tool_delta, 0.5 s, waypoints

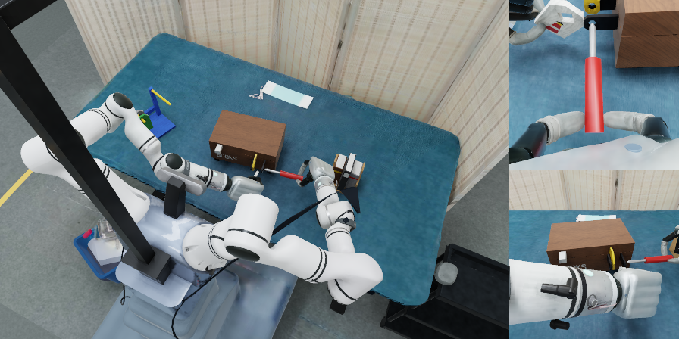R 157 1075 630, -63 76 15, 28 5 96, 16, tips -2 97 118, -15 113 148, -15 87 76, -34 78 72, -51 80 66. L -16 1100 598, 2 89 45, 89 19 -42, 7, tips 0 96 114, 21 109 145, 21 87 84, 37 78 73, 54 80 67. Camera 1155, 1 85 53, 100 -1 0

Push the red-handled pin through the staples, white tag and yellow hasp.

R498499501500499500484t500500500r500500500 L518499507500500500493t500500500i500500500r500500500
